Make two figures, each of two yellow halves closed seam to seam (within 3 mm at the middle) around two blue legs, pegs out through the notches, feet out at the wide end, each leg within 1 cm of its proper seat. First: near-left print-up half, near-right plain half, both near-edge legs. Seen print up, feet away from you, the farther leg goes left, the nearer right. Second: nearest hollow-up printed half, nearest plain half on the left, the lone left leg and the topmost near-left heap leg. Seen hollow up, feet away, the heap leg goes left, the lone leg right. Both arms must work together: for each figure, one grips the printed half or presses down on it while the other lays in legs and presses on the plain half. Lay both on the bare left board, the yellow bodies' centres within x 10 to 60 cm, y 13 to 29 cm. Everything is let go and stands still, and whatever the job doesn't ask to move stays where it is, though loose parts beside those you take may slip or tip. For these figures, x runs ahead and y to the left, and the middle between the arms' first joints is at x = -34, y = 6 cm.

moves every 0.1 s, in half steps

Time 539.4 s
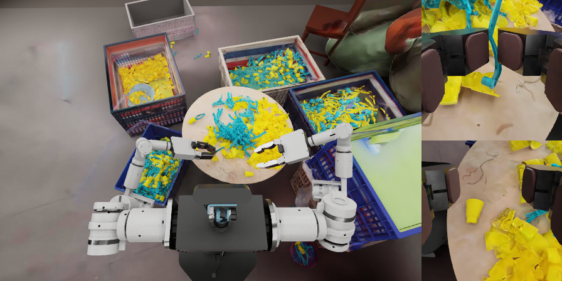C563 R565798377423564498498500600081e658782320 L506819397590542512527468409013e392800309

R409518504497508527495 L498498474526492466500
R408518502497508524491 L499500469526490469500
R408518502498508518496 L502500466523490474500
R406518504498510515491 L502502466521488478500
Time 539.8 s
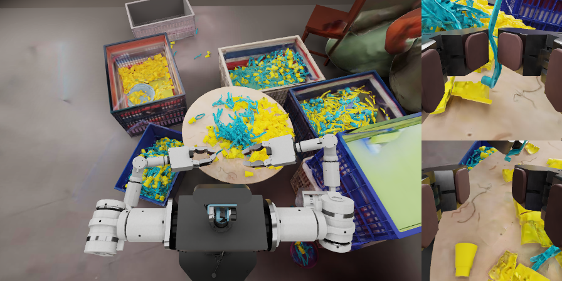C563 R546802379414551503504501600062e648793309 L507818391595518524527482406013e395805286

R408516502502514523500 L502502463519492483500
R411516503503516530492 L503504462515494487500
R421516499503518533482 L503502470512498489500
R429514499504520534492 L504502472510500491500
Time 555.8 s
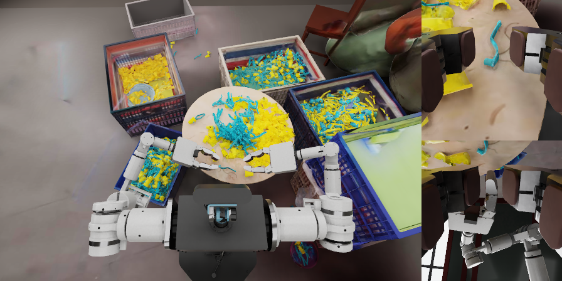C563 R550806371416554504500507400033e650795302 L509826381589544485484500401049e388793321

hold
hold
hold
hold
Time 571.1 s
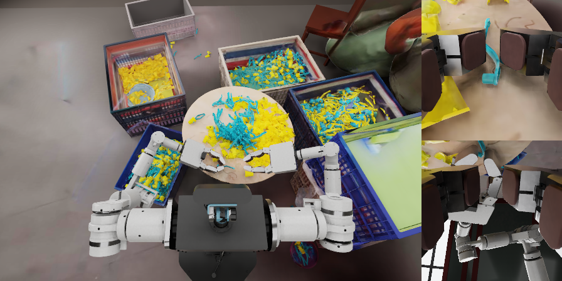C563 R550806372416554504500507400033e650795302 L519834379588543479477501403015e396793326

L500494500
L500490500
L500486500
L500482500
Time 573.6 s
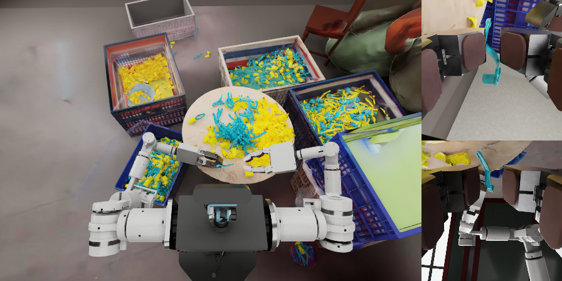C563 R550806372416554504500507400033e650795302 L517820378596516479519403516015e395794322

L497506500429488511500
L499508501429490511500
L499508501430490509500
R493506501 L497508500430490509500
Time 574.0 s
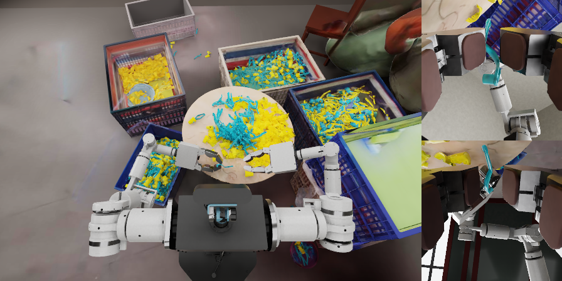C563 R550806372416554504500507400033e650795302 L516822377597513479523424560015e395794322

R484514501497500500500 L497506500430490509500
R474522502496502504500 L497508500430490509500
R466528501494502505500 L497508500431490511500
R459536499495502507500 L499510499439492510500
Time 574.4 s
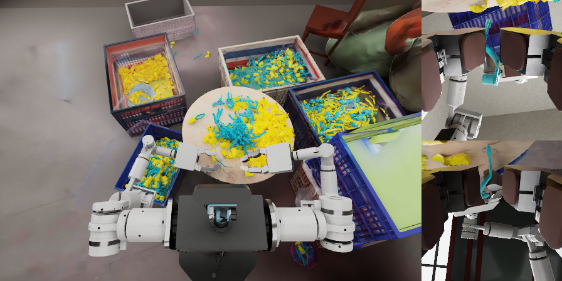C563 R546810373415553504498505400033e647797301 L516822378598509481521467592015e394795321

R452538500495502510500 L499510499449494509500
R450542499494504511500 L500508500461496508500
R452542500495506512500 L501506499473498506500
R458538498497506511500 L501504499486498502500
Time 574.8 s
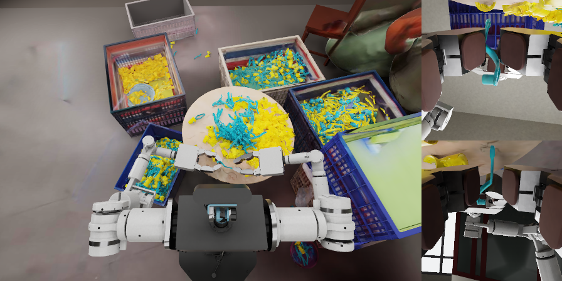C563 R535819373411546505495502400033e639801293 L516824378598509481519499598015e393795321

R460532498497506508500
R470524500498504504500
R479518498499504501500
R490508498
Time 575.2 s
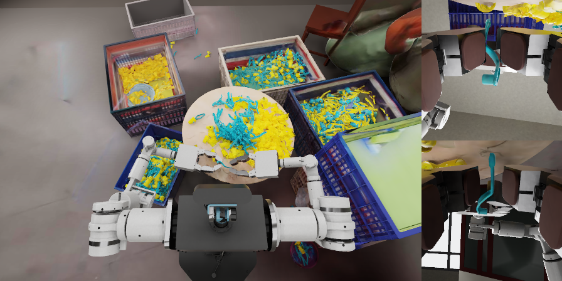C563 R530824373410543508491500400033e635803288 L516824378598508481519500598015e393795320

R496502498
hold
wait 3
R487496504494498500500
R473494506489496499500
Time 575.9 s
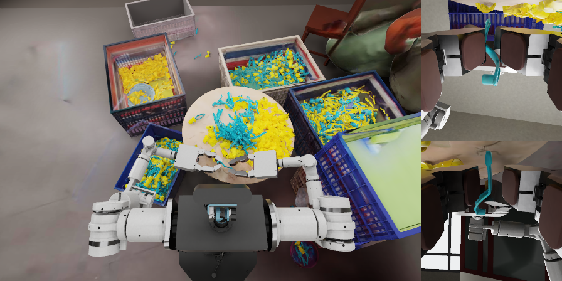C563 R528824373410543506492497400033e634803289 L516824378598508481519500598015e393795320

R471498507494498500500
R474506504
R480510502
R484508501
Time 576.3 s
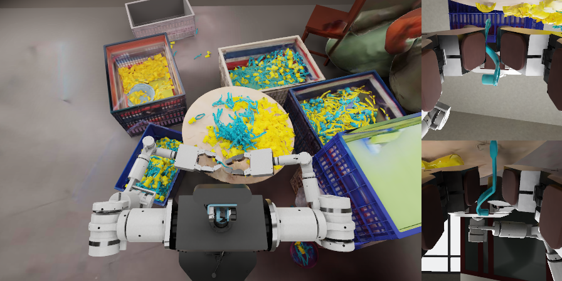C563 R523824375410544505492496400033e632803292 L516824378598508481519500598015e393795320

R490504498500498500493
R493502498500500500493
hold
hold
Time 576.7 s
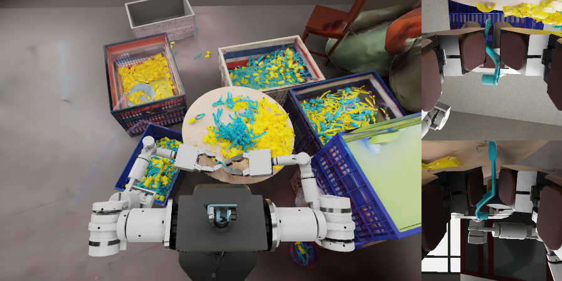C563 R522825374410544505492496400027e631803292 L516824378598508481519500598015e393795320

R497502500500498500492
R497500500500500500494
R500502500
hold
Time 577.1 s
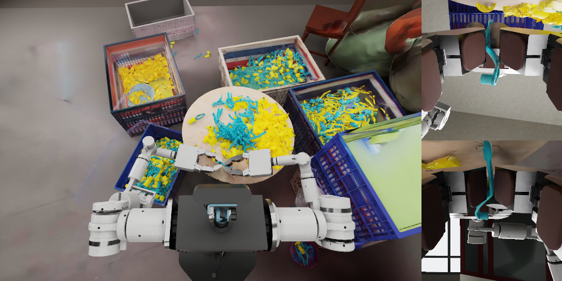C563 R522826374410544505492496400018e631803292 L516824378598508481519500598015e393795320

R497500500500498500494
R497500500500500500494
hold
hold
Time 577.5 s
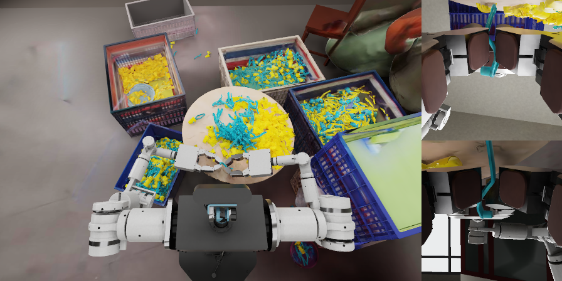C563 R522826375410544505492496400013e631803292 L516824378598509481519500598015e393795320

hold
hold
hold
hold
L494500503
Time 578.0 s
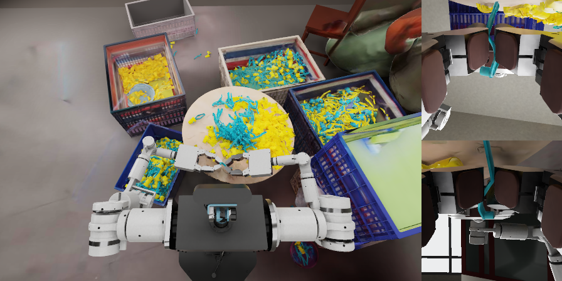C563 R522826375410544506492495400012e631803292 L516825378598509481519500598015e393795320

L489498502
L480496505500500500516
L473494506500500500516
R510504502500500482500 L459488508500500500527
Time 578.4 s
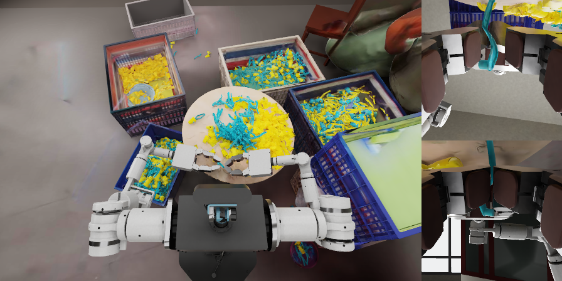C563 R522826375410544505492496400010e631803292 L512824378598508481519500598032e391794320

R522506504502500463500 L447482510500500500520
R521504508502492460500 L461486511513500499507
R514510506496486460500 L478492509524500500500
R508512512495488459500 L480492507538500501500
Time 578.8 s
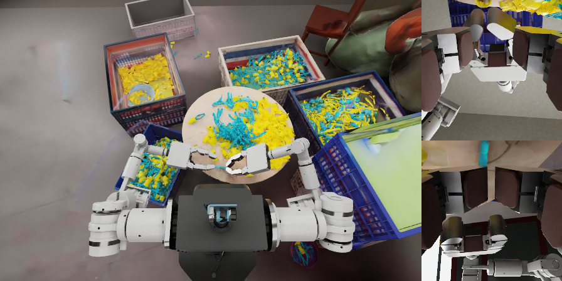C563 R525828374426567500496495400013e633798310 L505820381598509482519491598053e387793321

R505512512494490457500 L474490510550500498500
R502510509505498458500 L468488513561502499512
R500510508516506458500 L462486515569502499515
R500512503522510467500 L462484515571502498500
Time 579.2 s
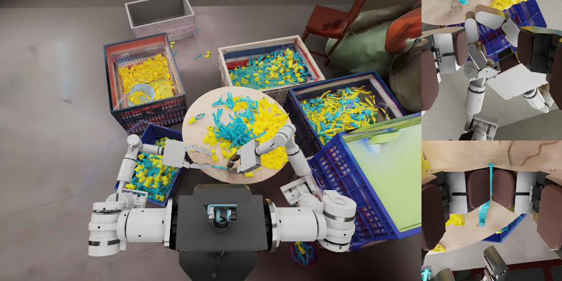C563 R527833375451587500494497400012e625788331 L498818383598515487519448584064e384794316

R497510503525510474500 L462486515571500498500
R499512499516506485500 L461484516574500498512
R494508497507500493500 L460486515574500498512
R500510500e484512485 L460486515572502499500
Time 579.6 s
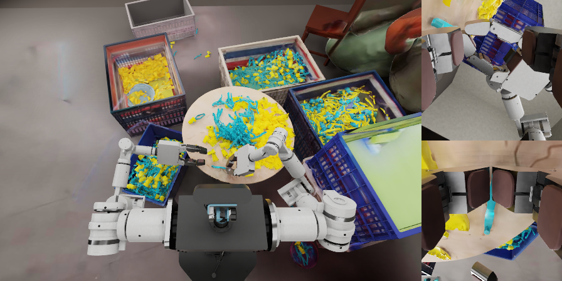C563 R526835376463592514490511401012e620788332 L489814387598518497518409537073e381797309

R500510500e485516481 L461486514572502499500
R497506497499502501511 L459494518571502501512
R499502499499502501511 L458502522571502504510
R500500500500500500514 L458510528570502506500
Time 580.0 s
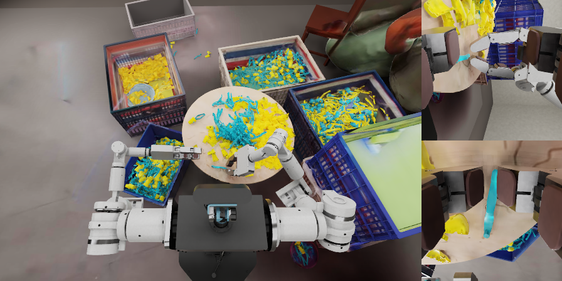C563 R526835376462592514490511401022e618789330 L481813391598519505519402490084e380798305

R500500500500500500511 L456516529570504509500
R500500500500500500505 L456518529570504512511
L456516532570502512509
R500494500e489504494 L455518530570502512500
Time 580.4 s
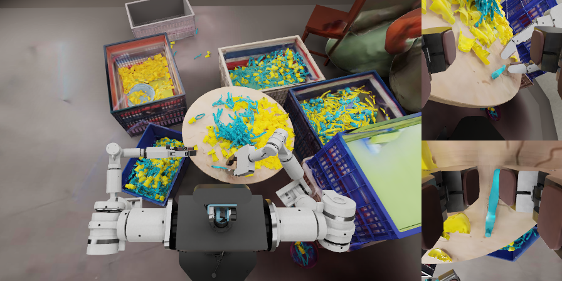C563 R526835377463592514490511401031e618789330 L471817398597522515526429435092e379798303

R500488500e486502496 L456520529570504512500
R497480500 L456522529569504511509
R500474500 L457524530569502511510
R507480502488492514500 L460522528560502510500
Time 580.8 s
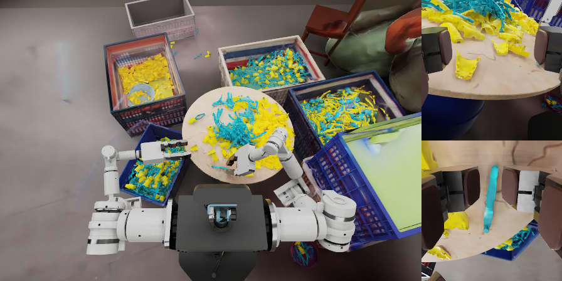C563 R526832375460591511492509401033e617789330 L462822404595520524528474408101e379798301

R514492501477482526500 L466518522551502508500
R527500506480484534500 L475512517538502506500
R524498505485488537500 L482508513528502504500
R528500501494494538500 L491502508515500502500
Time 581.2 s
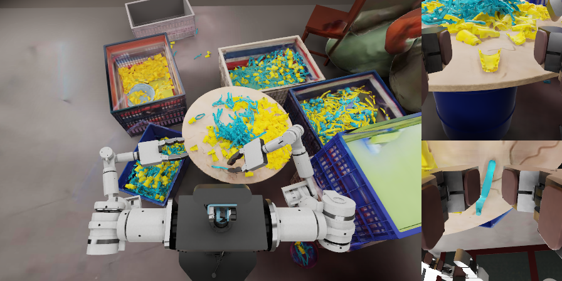C563 R529829376438578496504498400032e627792324 L457824407595517527528500404101e379798302

R527498503501498540500
R528502499499498541500
R527502497498498540500
R518504500498500521500
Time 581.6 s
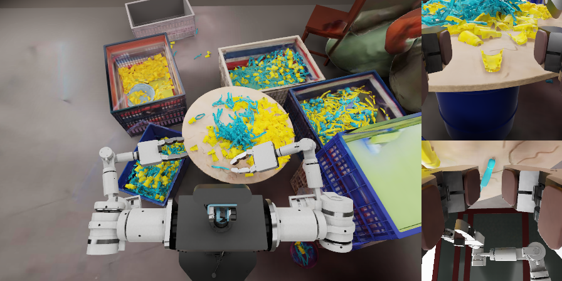C563 R533829376420560494508501400033e634798310 L457824407595517528528501404101e379798302

R507504499497502506500
hold
hold
hold
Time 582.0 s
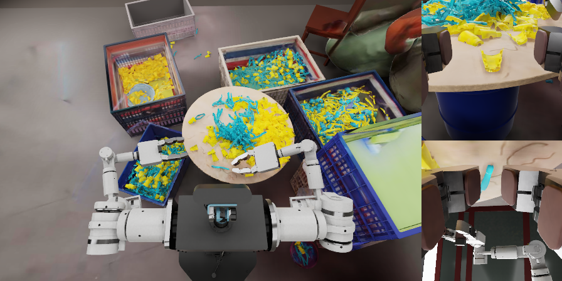C563 R535830376419558494507499400033e635798308 L457824407595517528528501404101e379798302

hold
hold
hold
hold
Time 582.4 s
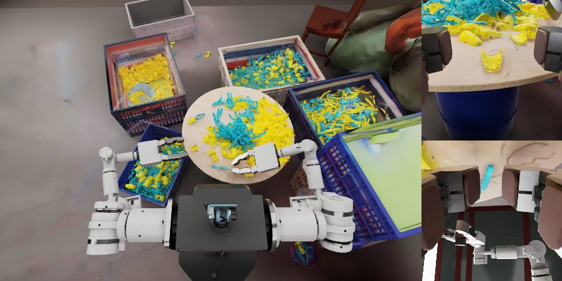C563 R535830376419558494507499400033e635798308 L457824407595517528528501404101e379798302

hold
hold
hold
hold
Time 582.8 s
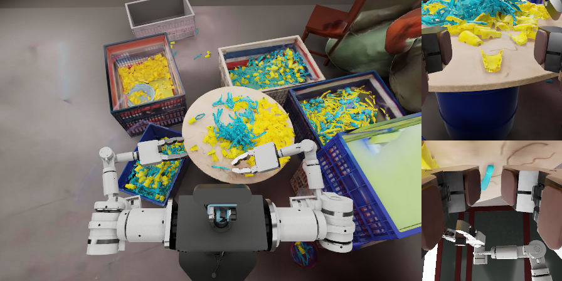C563 R535830376419558494507499400033e635798308 L457824407595517528528501404101e379798302

hold
hold
hold
hold
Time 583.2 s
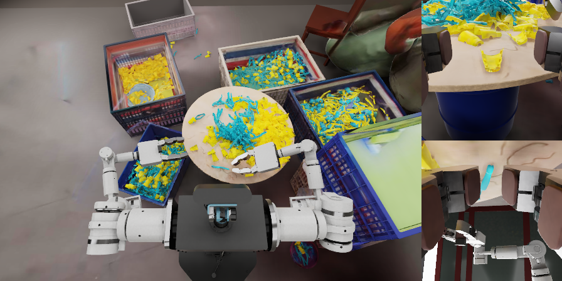C563 R535830376419558494507499400033e635798308 L457824407595517528528501404101e379798302

hold
hold
hold
hold
hold
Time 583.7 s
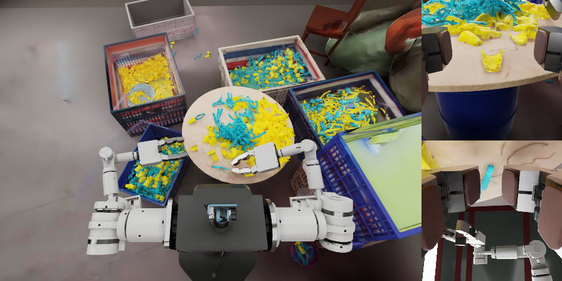C563 R535830376419558494507499400033e635798308 L457824407595517528528501404101e379798302

hold
hold
hold
hold
hold
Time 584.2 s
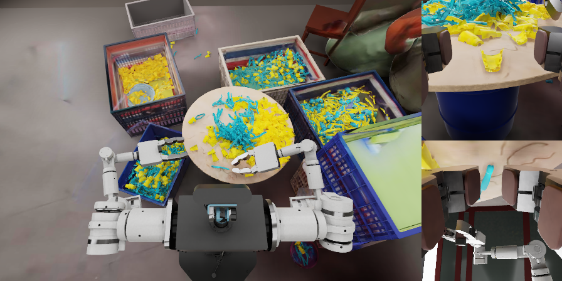C563 R535830376419558494507499400033e635798308 L457824407595517528528501404101e379798302

R499500501500500500517 L507512502499500499479
R496500501500500500519 L512522505497498500479
R476500500500500500505 L515526505499498501481
R458500498 L517524504500498500477
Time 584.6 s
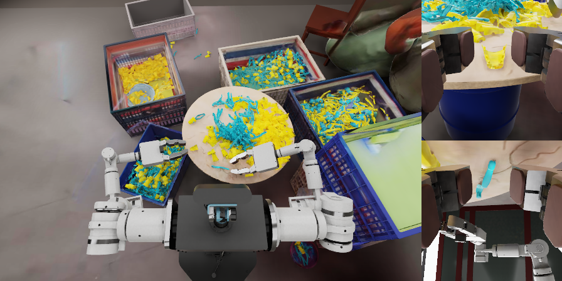C563 R532830376418557494506499400050e634798308 L459828409594517529529501404054e381799302

R451500496 L518524505499500499494
R451502496 L520522504499500499490
R455502498 L521518505
R460504498 L522514507
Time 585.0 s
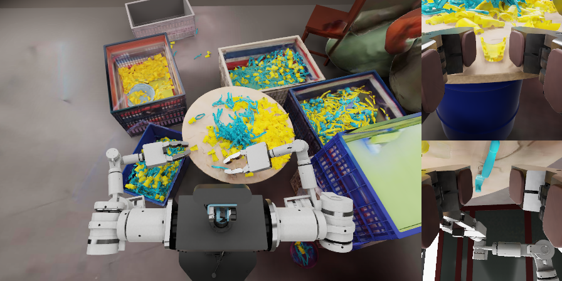C563 R523830376418557494506499400050e629799309 L463832409594517529530499405047e383799302

R465504500 L521512505
R467504500 L515508505
R469506498 L512508505
R472506499 L511506503
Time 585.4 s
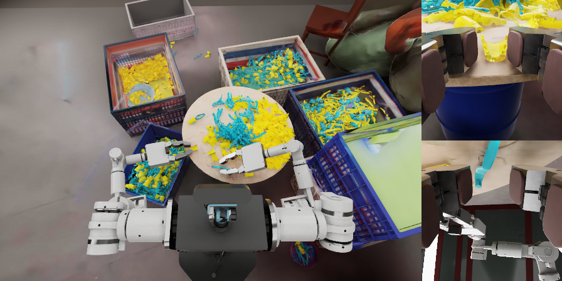C563 R516831376418557495506500400050e625800310 L466834411594516529530500405045e385799303

R477506499 L507502502
R483506499
R492502500 L500502500500500500491
L500502500500500500489
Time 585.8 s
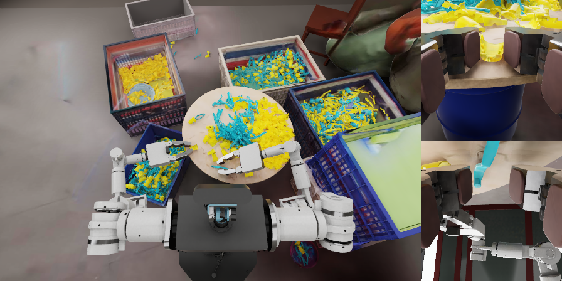C563 R513831376418557495506500400050e623800310 L467834411594516530530501405033e386799303

hold
hold
L500500500500500500495
L501500499499500501495
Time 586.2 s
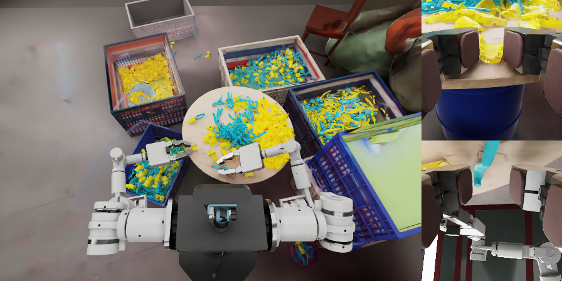C563 R513831376418557495506500400050e623800310 L467834411594517530530501405028e386800303

L501502499499500501506
L499500499
L500500500500500500505
hold
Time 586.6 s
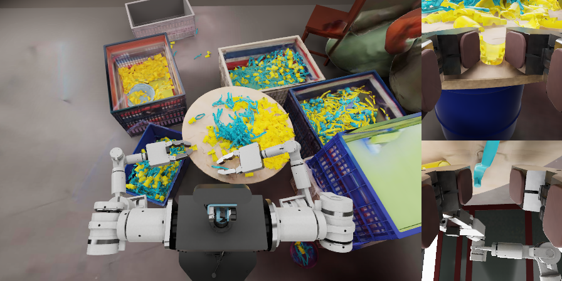C563 R513831376418557495507500400050e623800310 L467834411594517529530500405027e386800303

hold
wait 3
R499502499
R499504499
R500506497
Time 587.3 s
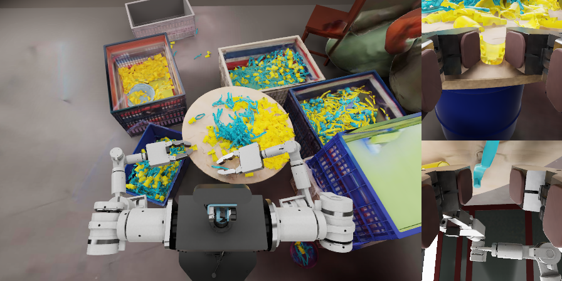C563 R513832376418557495506500400050e623800309 L467834411594517529530500405028e386800303

R500504497
R500504497
R500504500
R500506500
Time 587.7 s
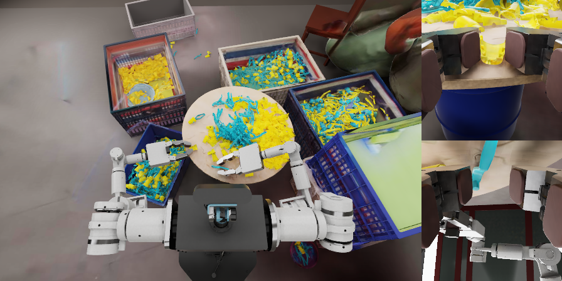C563 R513833375418557495506499400050e623800309 L467834411594517529530500405028e386800303

R500506500
hold
R500502500
R500504500
